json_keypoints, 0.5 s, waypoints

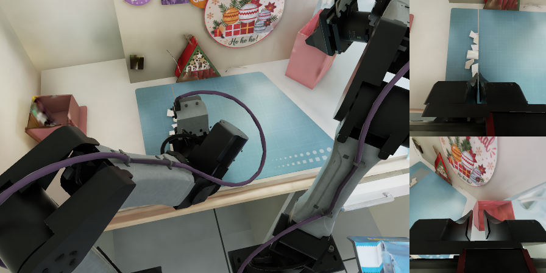R 422 -351 161, 76 48 -44, 59 -79 15, 27. L 262 -32 32, 84 2 -54, 3 -100 1, 1. Camera -120 28 706, 52 -13 -85, -21 -98 2
{"right": {"points": [330.6, -409.0, 213.7, 407.9, -332.5, 157.9, 435.5, -369.3, 165.0]}, "left": {"points": [161.5, -34.6, 97.5, 262.5, -42.7, 32.4, 261.8, -21.3, 32.2]}}

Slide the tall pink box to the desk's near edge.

{"right": {"points": [336.9, -403.2, 199.3, 414.4, -327.9, 142.2, 441.3, -365.2, 148.5]}, "left": {"points": [161.3, -35.2, 97.2, 261.3, -42.7, 30.5, 260.8, -22.8, 30.6]}}
